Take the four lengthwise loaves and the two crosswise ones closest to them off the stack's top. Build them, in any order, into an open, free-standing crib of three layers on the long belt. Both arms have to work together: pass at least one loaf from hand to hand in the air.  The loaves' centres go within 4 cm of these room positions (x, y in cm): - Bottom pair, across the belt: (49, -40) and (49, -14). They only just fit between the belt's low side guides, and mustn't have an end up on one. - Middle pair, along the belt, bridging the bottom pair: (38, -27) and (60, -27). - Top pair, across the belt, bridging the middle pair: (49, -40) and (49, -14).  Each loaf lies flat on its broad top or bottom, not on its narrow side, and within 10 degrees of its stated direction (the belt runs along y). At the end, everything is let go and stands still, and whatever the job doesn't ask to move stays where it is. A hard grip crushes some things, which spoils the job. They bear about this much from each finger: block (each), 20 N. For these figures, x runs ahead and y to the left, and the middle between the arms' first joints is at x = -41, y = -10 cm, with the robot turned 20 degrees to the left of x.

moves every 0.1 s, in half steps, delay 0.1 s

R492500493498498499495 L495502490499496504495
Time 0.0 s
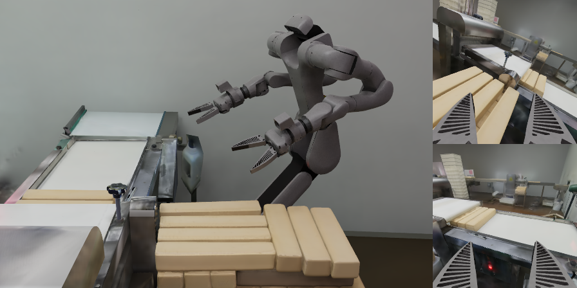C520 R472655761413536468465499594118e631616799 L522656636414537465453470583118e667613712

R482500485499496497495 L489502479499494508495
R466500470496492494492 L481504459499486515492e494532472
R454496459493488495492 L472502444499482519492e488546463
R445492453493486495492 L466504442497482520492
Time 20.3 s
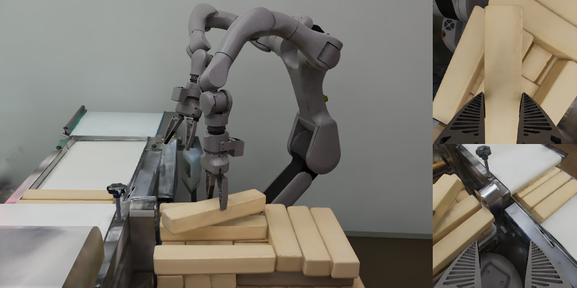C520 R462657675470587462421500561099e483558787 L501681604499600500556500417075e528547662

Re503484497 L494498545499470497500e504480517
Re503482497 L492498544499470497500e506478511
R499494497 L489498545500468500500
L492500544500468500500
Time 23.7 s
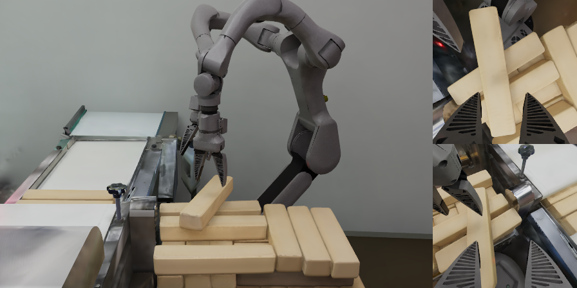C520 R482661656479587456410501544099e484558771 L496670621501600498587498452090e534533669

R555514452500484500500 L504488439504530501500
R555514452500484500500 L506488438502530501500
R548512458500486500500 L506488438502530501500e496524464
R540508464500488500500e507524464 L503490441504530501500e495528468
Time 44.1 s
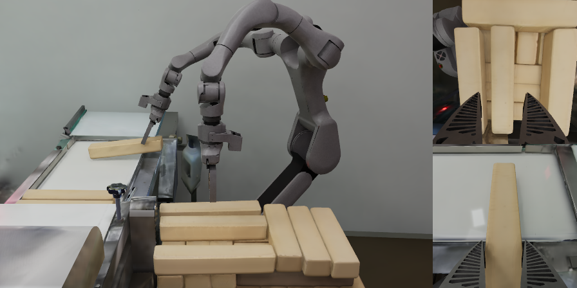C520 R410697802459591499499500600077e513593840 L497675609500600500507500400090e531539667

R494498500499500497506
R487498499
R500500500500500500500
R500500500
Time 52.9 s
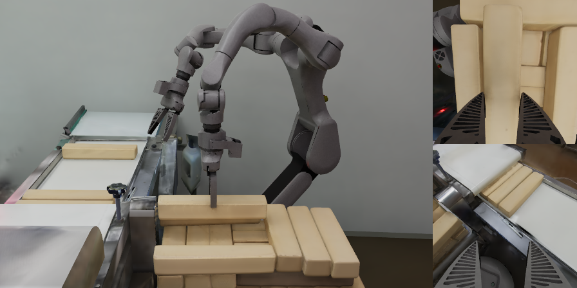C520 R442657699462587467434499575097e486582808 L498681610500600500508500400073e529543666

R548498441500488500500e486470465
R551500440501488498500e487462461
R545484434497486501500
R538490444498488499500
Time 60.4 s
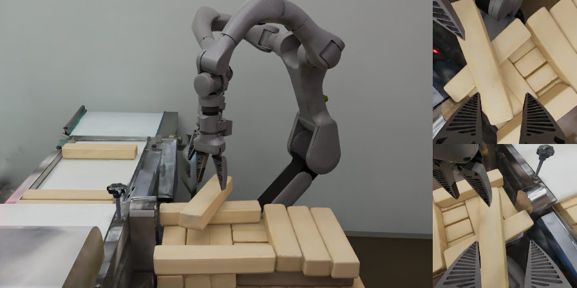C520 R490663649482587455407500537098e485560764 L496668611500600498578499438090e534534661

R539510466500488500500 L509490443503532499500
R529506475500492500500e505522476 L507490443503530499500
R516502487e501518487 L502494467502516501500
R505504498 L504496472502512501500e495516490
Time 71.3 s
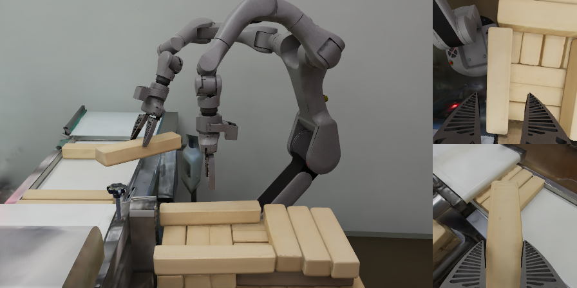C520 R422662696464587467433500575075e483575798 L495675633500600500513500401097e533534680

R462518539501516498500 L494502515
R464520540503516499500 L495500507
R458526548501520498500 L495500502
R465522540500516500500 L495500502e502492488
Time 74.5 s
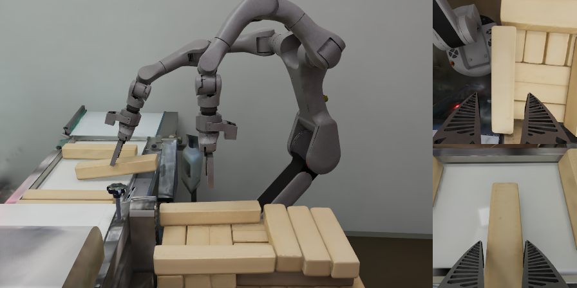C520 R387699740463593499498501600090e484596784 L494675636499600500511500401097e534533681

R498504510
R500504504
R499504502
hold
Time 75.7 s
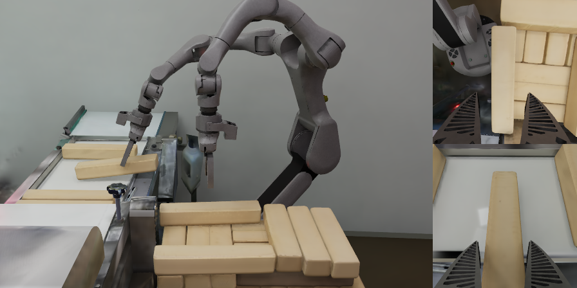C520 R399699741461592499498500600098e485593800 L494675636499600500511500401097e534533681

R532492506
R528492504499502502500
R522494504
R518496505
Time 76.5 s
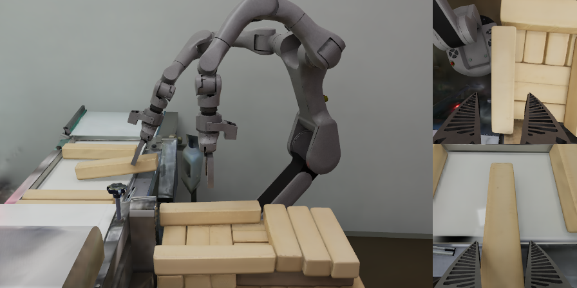C520 R409698742459591500498499600098e487589808 L494675636499600500511500401097e534533681

R510496497
R509498504
R509496504e497476501
R506496502e494472498
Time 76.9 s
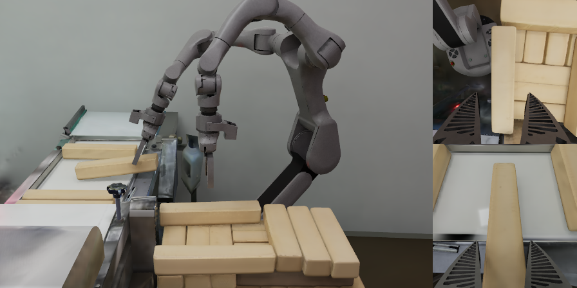C520 R411698742460592500498500600098e487588809 L494675636499600500511500401097e534533681

R492484488
R495492492
hold
hold
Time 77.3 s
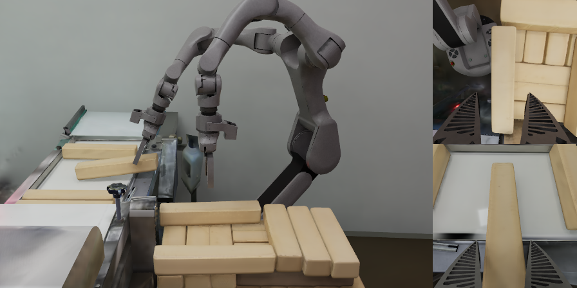C520 R411697742459591499498500600098e487585809 L494675636499600500511500401097e534533681

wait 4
R500500500499500502495
R500500500499500502495
R500500500500500500492
R497498501500500500492
R501500498500500500492
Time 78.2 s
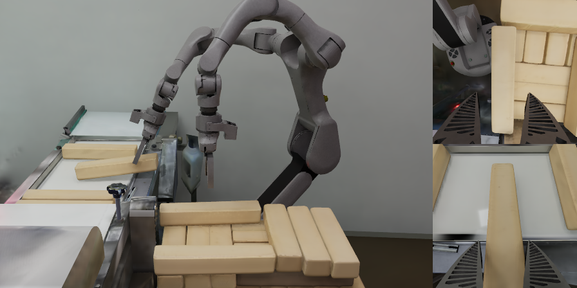C520 R411697742459591499498500600089e487585809 L494675636499600500511500401097e534533681

R501500498500500500492
R501500498500500500492
R501500498500500500492
R500500500500500500492
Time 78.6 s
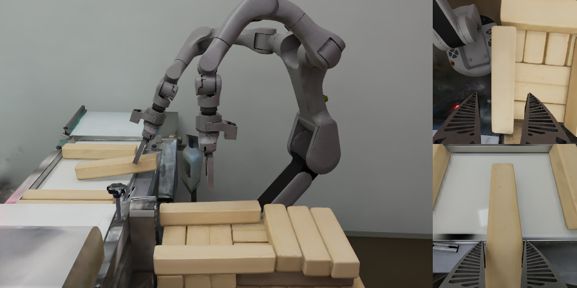C520 R411697742459591499498500600078e487585809 L494675636499600500511500401097e534533681

R500500500500500500495
R500500500500500500495
R498498499500500500506
R496498499
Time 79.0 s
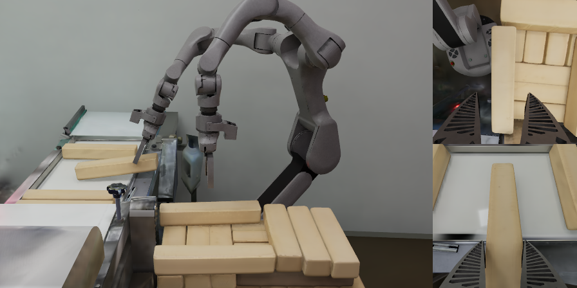C520 R411697742459591499498500600077e487585809 L494675636499600500511500401097e534533681

R487496499
R479492498501500498500
R469496497e490484477
R463498497e489486472
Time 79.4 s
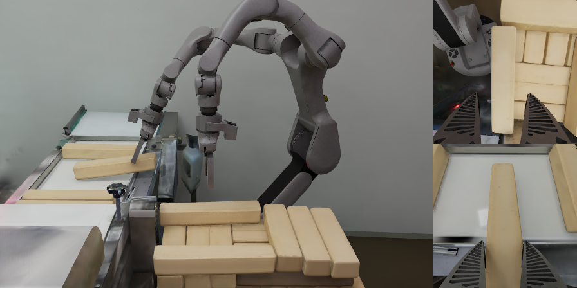C520 R408697742460592500499500600077e486584807 L494675636499600500511500401097e534533681

R456494496
R458498499
R461504500499500502500
R463504497
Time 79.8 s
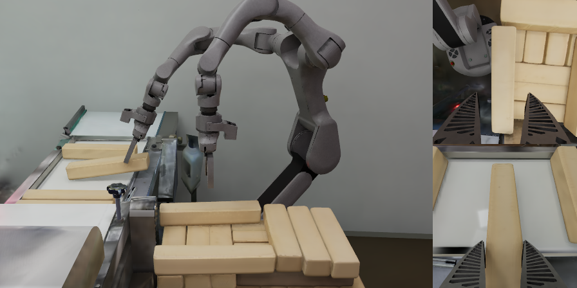C520 R400696742459591500499500600077e484584802 L494675636499600500511500401097e534533681

R461504496
R460502498
R462504498499500502500
R463504497
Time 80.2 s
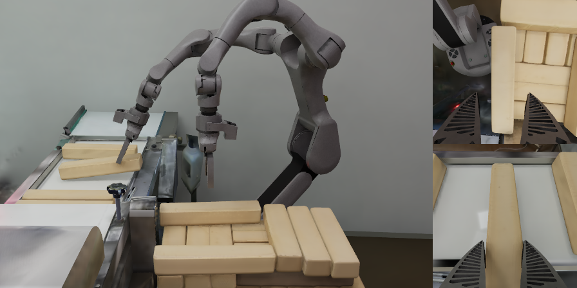C520 R392697742458591499499500600076e483586796 L494675636499600500511500401097e534533681

R463504497
R460504498
R462504498501498503500
R463504497
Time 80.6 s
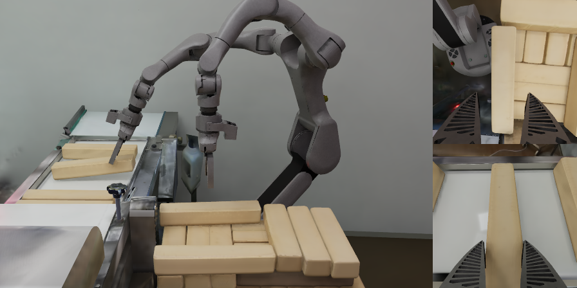C520 R384698742458591499499500600076e483590789 L494675636499600500511500401097e534533681

R475514497500500506500
R490522498501500509500
R499526502500500511500
R501526509502500511500
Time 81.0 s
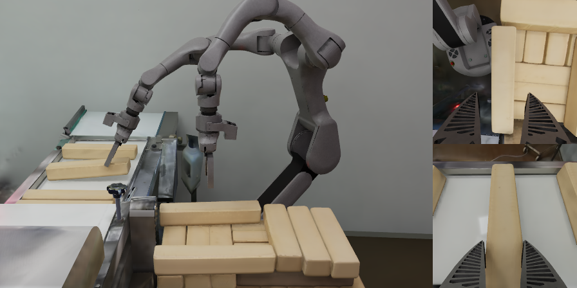C520 R380700740453588498498501600076e483593786 L494675636499600500511500401097e534533681

R502526511502500511500
R502526511500502511500
R503518510501502509500e507518520
R500512511e506516513
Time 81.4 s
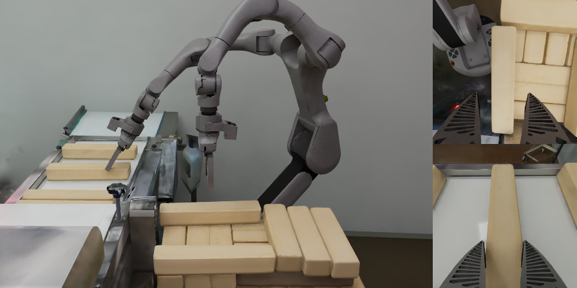C520 R381705740447585498498501600076e484594791 L494675636499600500511500401097e534533681

R501508509500500500523
R501504509500500500523
R500502506500500500514
R499502504
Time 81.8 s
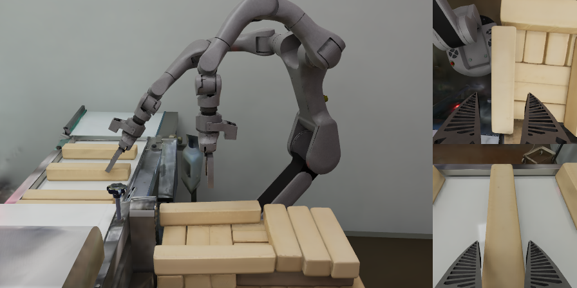C520 R381706741446584499498500600096e485596792 L494675636499600500511500401097e534533681

R499502504
hold
hold
R504492501
R508482501
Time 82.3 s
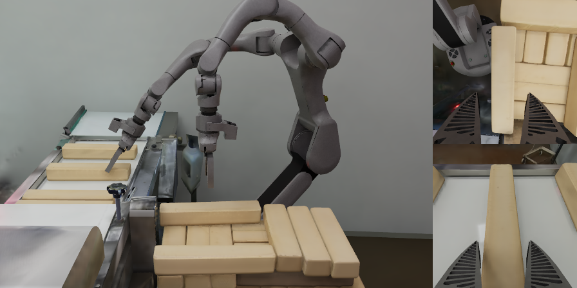C520 R381706741446584499498501600097e485595793 L494675636499600500511500401097e534533681

R513450505
R521426506
R513436505
R505458504
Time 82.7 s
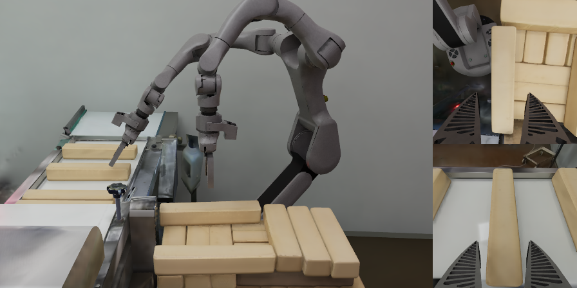C520 R385697741446584498497500600097e484590798 L494675636499600500511500401097e534533681

R502482505
R500492506
R498496506
R498498506
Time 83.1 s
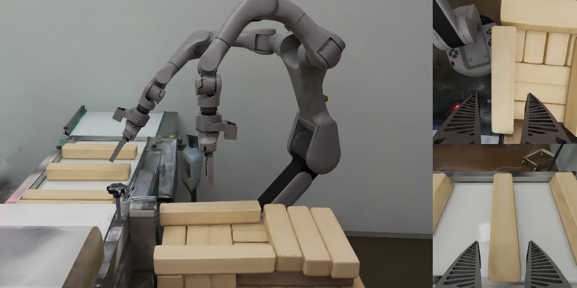C520 R386694741446584498498501600097e484588800 L494675636499600500511500401097e534533681

R499498504
R500498504
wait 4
R506490500 L500512500
R513482501 L502522501
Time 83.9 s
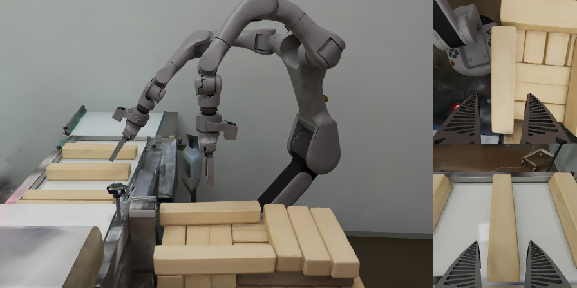C520 R386693741446584499498500600097e485587801 L494675636500600500511500401097e533533681

R521464495503496503500 L502544501
R531450492506490507500 L506560502
R524450481511480515500 L507572503
R517456477514474520500 L507574503
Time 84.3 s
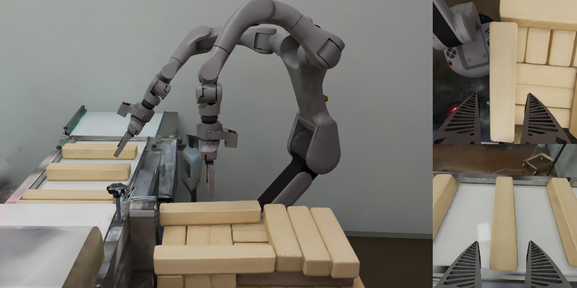C520 R391686740443582499493496600097e485583805 L495684636499600500510500401097e531537679

R518466470516470521500 L506568502
R516468470516470521500 L502560501
R517470468516470521500 L500548500
R516470470516470521500e500472504 L500538500
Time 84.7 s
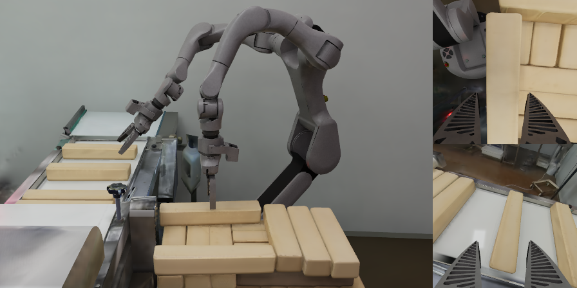C520 R395680735432573495474482595097e486579808 L496696637500600500510500401097e528545677

R518470470516470521500e501470503 L498526499
R512460462516468521500 L496518499
R514464463516468521500 L496508499500500500495
R517470468516470521500 L496504499500500500495
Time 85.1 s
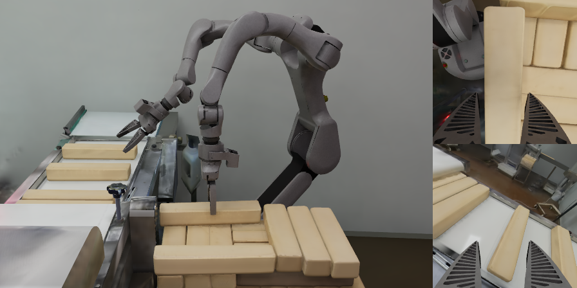C520 R398674730424563488459466585097e487575809 L496701637500600500510500401097e526548676

R520472469516470519500 L499502497500500500492
R518470468516470519500 L501500498500500500492
R517470468517468522500 L498500499500500500492
R518472468517468522500 L500500500500500500492
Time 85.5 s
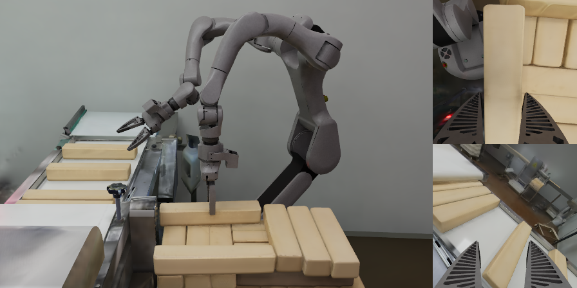C520 R401669724419554477448450570097e487571810 L496701637500600500510500401084e526548676

R520474469516470521500 L500500500500500500492
R518472468516470521500 L500500500500500500492
R523474468517470522500 L500500500500500500492
R525474467517470522500 L501500498500500500492
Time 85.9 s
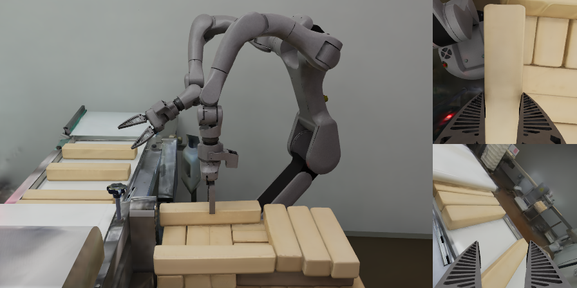C520 R405664719417545465444435551097e488568811 L496701637500600500510500401073e526549676

R531478465516468521500e507504515 L501500498500500500495
R533480463513468522500e509514523 L501500498500500500495
R538490467514472520500 L500500500500500500506
R545496466514470520500
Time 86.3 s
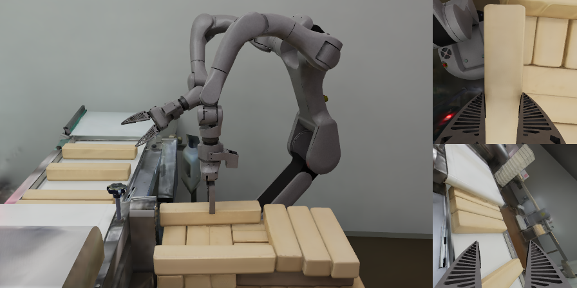C520 R411659712420535451446422531097e489568813 L496701637500600500510500401072e526548676

R552494458513468522500e508524518 L500494500
R553492456510470523500e512534526 L500488500
R557508468510474519500 L498476499
R561510463508472518500 L497466501
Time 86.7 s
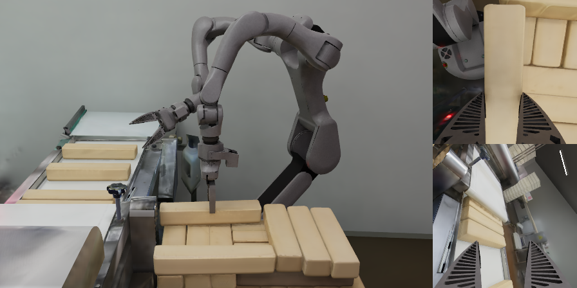C520 R421657703427527437455412514097e490571815 L496700636500600500510500401072e527547677

R562510460506472519500e505534510 L497460501
R562510460504474517500e509546516 L499460502
R561520470503480514500 L499460504
R563518464503480514500 L497458503
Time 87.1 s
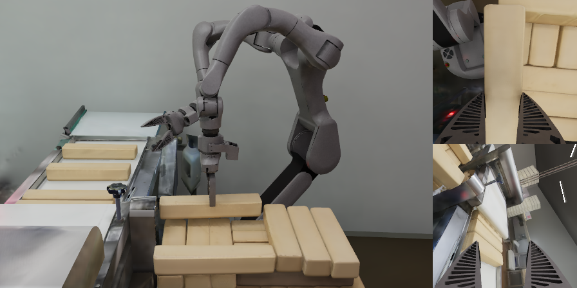C520 R434657695437521425466406503097e490577817 L496693636500600500511500401072e528543678

R564516460503478514500e503540503 L497458503
R564516462502478516500e510548512 L500458500
R560522472503480514500 L501456498502502501500
R562522468504480512500 L499456497
